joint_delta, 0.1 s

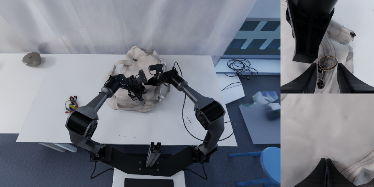R joints 33 107 -87 10 44 8, 396 -18 156, 39 36 -85, 37 -90 -21, 0. L joints -27 89 -70 -37 48 64, 314 34 193, 25 -57 -78, -94 -34 -5, 27. Camera -148 43 945, 51 1 -86, 1 -100 -1

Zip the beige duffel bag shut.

R502509493492516501500 L497499507498525494485
